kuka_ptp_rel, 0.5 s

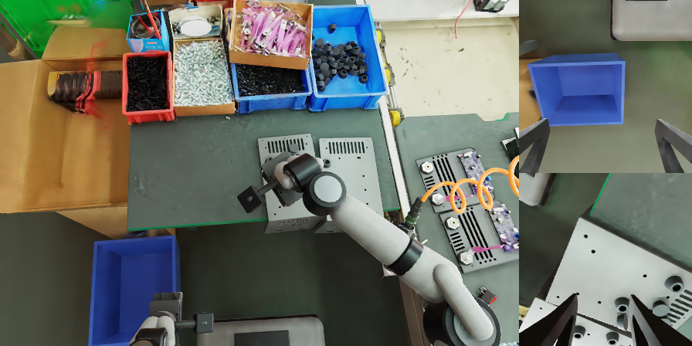R joints -82 27 -63 -84 -4 18 -90, 550 -31 107, -1 0 -100, 87 50 -1, 42. L joints -72 92 -98 -141 -3 38 -49, 274 242 -63, -1 -2 -100, -100 1 1, 89. Torso joints 400. Base. Camera 321 74 907, 32 -6 -94, -5 -100 5

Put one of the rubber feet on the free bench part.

R: GRIP(42.0)
L: GRIP(89.1)
SET_base({forward 21.6, left 11.0, turn_left 0.00})
